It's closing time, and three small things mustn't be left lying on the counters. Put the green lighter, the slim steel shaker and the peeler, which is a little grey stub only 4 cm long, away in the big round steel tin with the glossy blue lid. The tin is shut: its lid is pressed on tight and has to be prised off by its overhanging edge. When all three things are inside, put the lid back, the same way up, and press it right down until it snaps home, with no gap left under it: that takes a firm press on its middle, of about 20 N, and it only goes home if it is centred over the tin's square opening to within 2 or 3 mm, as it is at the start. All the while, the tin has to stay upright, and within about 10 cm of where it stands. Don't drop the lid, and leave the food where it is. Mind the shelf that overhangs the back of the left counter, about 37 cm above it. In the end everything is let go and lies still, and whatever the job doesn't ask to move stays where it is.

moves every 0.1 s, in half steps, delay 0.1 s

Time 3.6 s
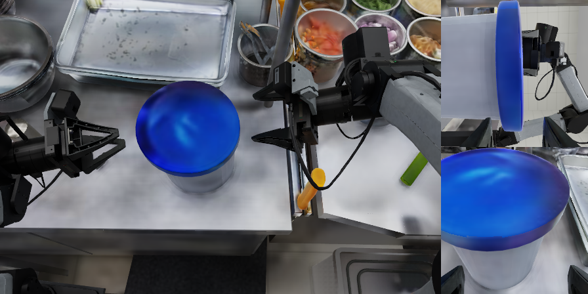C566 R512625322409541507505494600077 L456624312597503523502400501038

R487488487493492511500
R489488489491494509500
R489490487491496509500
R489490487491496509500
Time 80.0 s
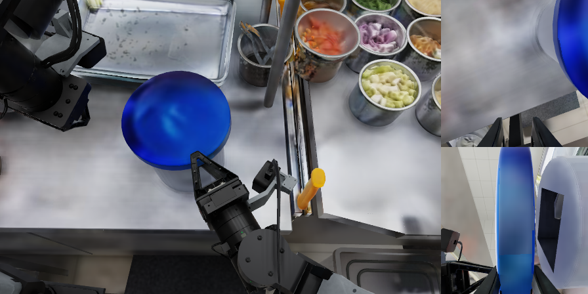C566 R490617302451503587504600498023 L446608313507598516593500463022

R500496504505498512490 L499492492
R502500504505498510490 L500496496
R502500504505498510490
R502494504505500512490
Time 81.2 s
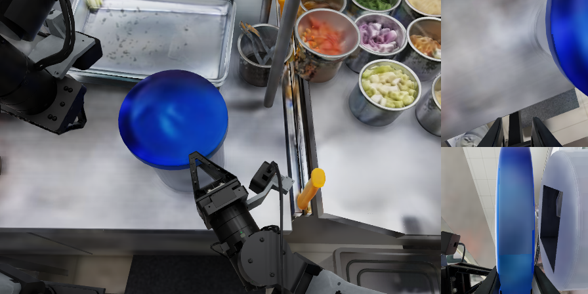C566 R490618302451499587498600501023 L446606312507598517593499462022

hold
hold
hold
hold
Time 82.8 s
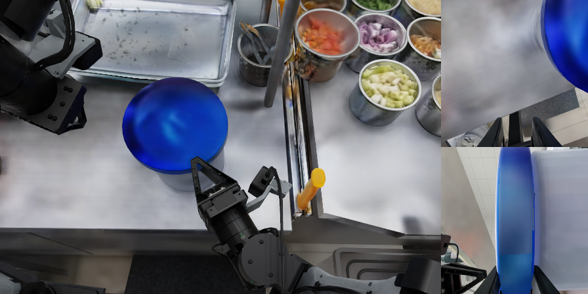C566 R490624303450499587498600501023 L446606312507598517593499462022

R502522502495502492490
R502522502495502490490
R502522502495502490490
R500512502498502494490
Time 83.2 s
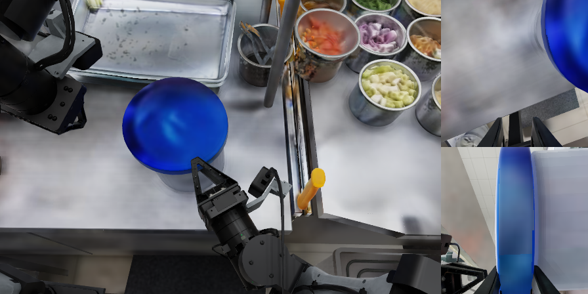C566 R490624302450498587497600501023 L446607312507598517593499462022

R500502502500502498490
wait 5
R498498502500500498514 L529504506498506502495
R498492502500500498511 L559508511496514504495
R498492502500500498508 L553506512496512504490
R505502490 L559506513496514504491
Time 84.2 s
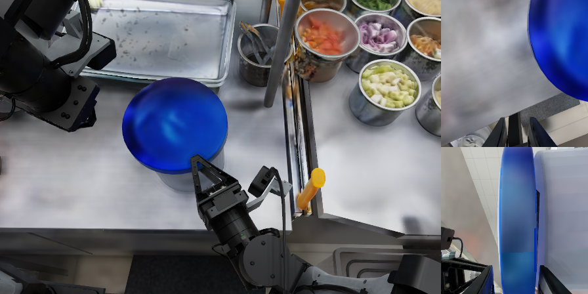C566 R490623302450497587496600502034 L451608313508599515590499457016

R512504477 L559504513498514504493
R520504468 L573502514496516504495
R523504462 L579510512494520504495
R521502462 L577510512493518507500
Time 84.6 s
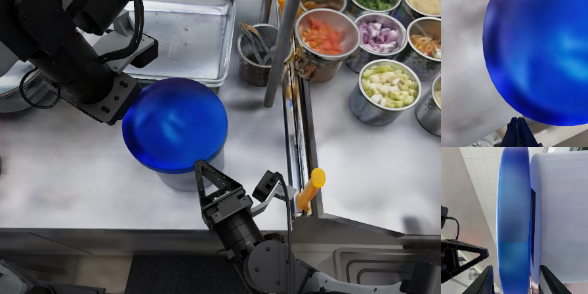C566 R492623300450498587497600501034 L463609317508599512586499448001

R521504464 L571510508493518507500
R516504477 L571516506493518509500
R511502489 L566526503493520509500
R508498495 L540534499493514509505
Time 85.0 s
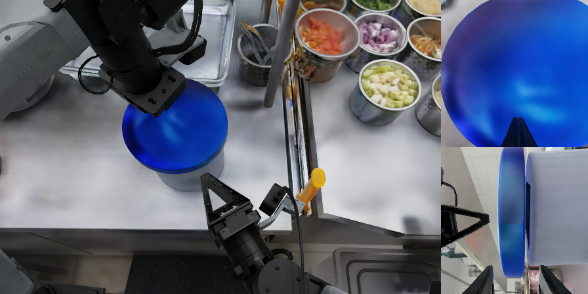C566 R494624295450498586497600501034 L477612321508599510580499440000

R504498496 L515540493494508506500
R504498494 L497530492496504504500
R504498494 L493526493
R502500494 L496514496
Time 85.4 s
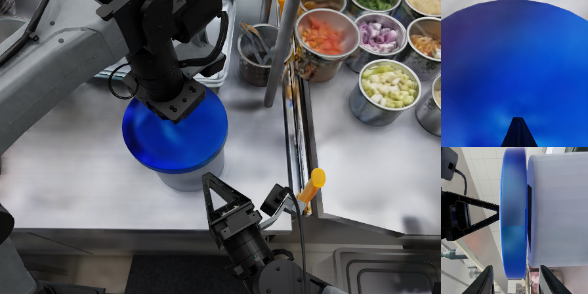C566 R494623295450497587497600501034 L481619320505600505577499436000

R502504498 L496510496
R500506500 L494508494500502502500
R500504500 L493508493498502504500
L489528487489502511500
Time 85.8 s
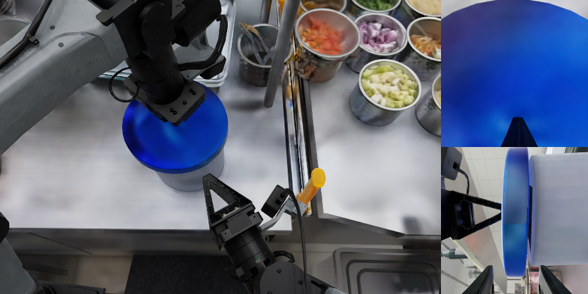C566 R495623295451498587498600501034 L481619320506600506577499436000

L485548483483502517500
L476572474474502524500
L471594466466502531500
L471592468468502531500
L472588470468502531500
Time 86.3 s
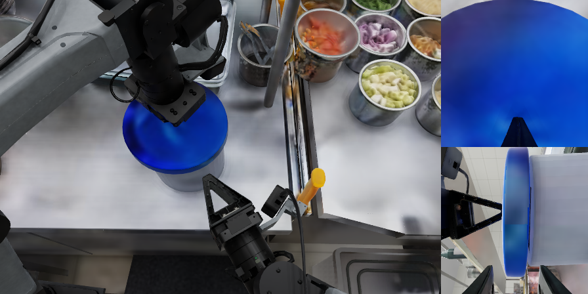C566 R495624295451498587499600501034 L481620320505600505577499436000

L474580472472502526500
L474580470472502526500
L474580470472502526500
L474580470472502526500
L480556479479502520500
L487538485487502513500
L487534487489502513500
L491520491493502509500
L493508493496502506500
L494500494500500502500
L496492496502500500500
L496486496504502500500
L496486498
L496480496
L496474496
L496468496
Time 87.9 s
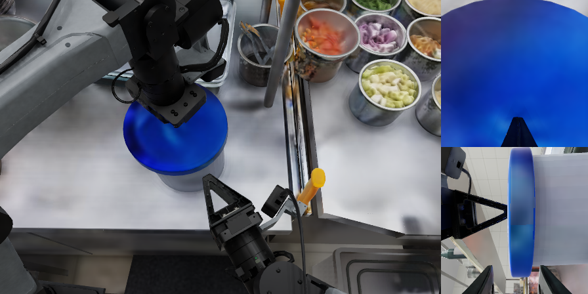C566 R495624295451498587499600501034 L481620320505600505577499436000

L496468494
L491478491
L489488489
L489494489496502504500
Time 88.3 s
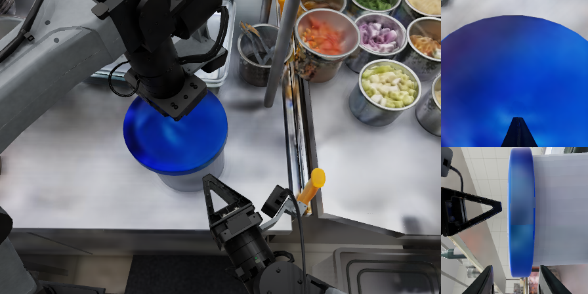C566 R495624295451498587499600501034 L482617321507599508577499436000

L491494491
L493494493
L491496493
L494498494
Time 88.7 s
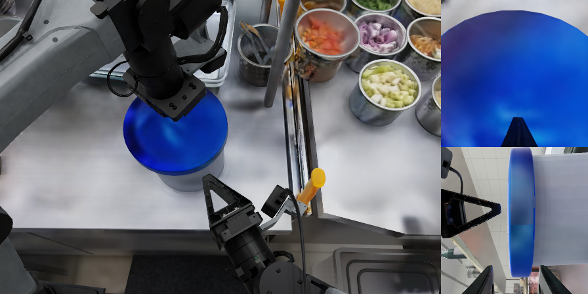C566 R495624295451498587499600501034 L482616321507600507577499436000

L496498494
L498498496
hold
hold
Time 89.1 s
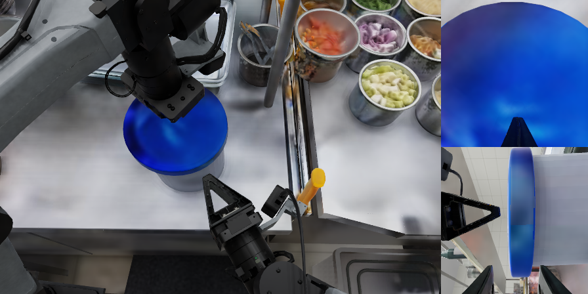C566 R495624295451498587499600501034 L481616320506600506577499436000

hold
hold
R499486492498500500526 L489482487508500495540
R499472482498500500526 L478464474513500489540
R498468478498500500514 L458454451517500487540
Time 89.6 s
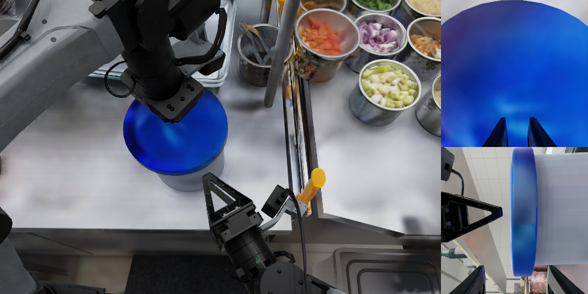C566 R495622294450497587497600502052 L480616319506600506577499436028

R499482484 L449446442521500482521
R495500492495504490500 L456456449519500484512
R496506498495504490500 L462472457515500487500
R494506502495504492500 L471486466513498489500
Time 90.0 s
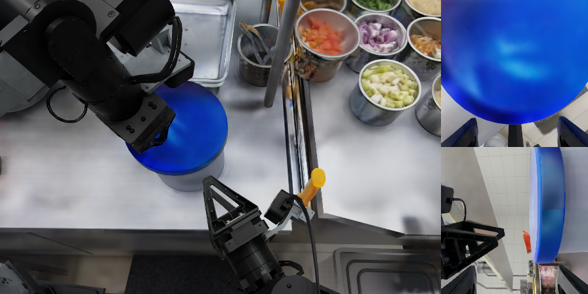C566 R495617291449496586495600502059 L471607309513598514576499436060

R496504504498504494500 L474494470509498491500
R494500504 L478490476509500491500
R494498504 L485490483509500493500
R494498504 L489494487507500493500
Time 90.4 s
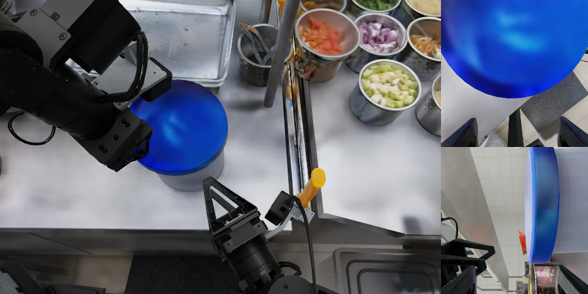C566 R495618291450498586498600501059 L466605303516597518576499436060

R494498502 L489498489506500496500
R496502502 L491500491506498496500
R498504500 L491498491506498496500
R500504500 L491498491506498496500
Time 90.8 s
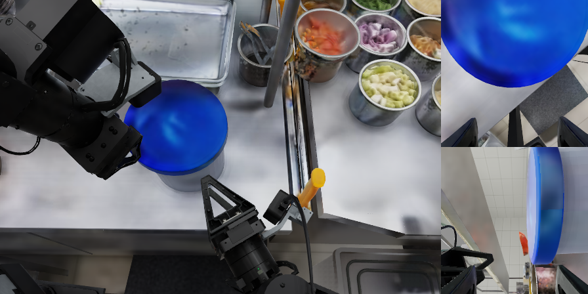C566 R494617291450498587498600501059 L464604301518597520576499435060

L491498491508500495500
L491500491506500496500
L496502496506500496500
hold
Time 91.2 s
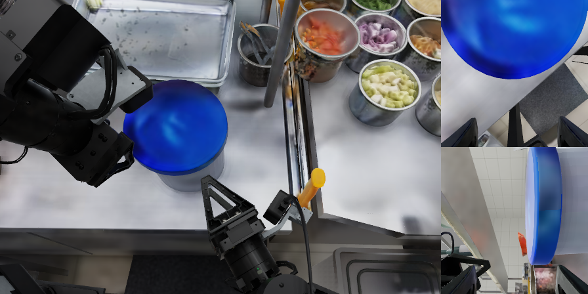C566 R494617291451498587498600501059 L463603299519596521576499435060

L502504504
L502504504
L502504506
L502504504
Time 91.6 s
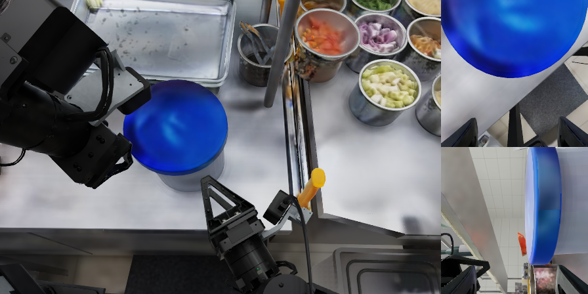C566 R494617291451498587498600501059 L462603298519596521576499435060

L502500504
hold
hold
hold
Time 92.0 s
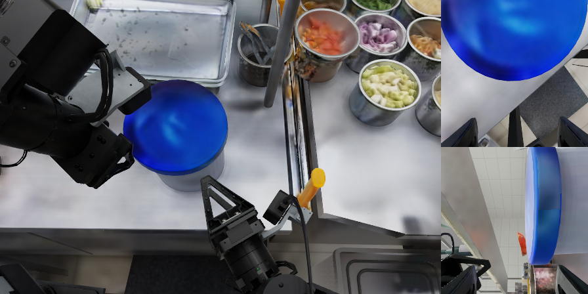C566 R494617291451498587498600501059 L463603299521595523576499435060

hold
hold
hold
hold
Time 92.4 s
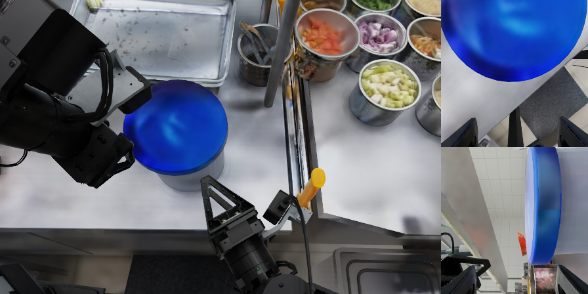C566 R494617291451498587498600501059 L463603299521595523576499435060

hold
hold
hold
hold
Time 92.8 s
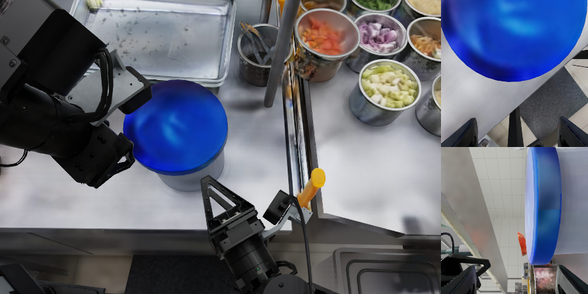C566 R494617291451498587498600501059 L463603299521595523576499435060

hold
hold
hold
hold
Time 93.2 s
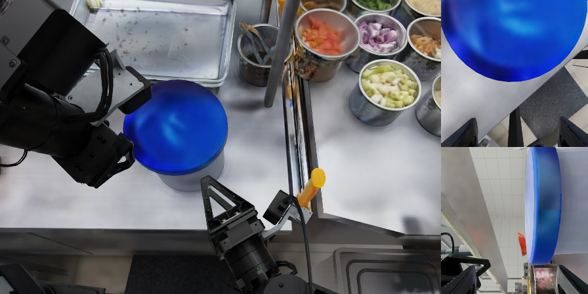C566 R494617291451498587498600501059 L463603299521595523576499435060

done
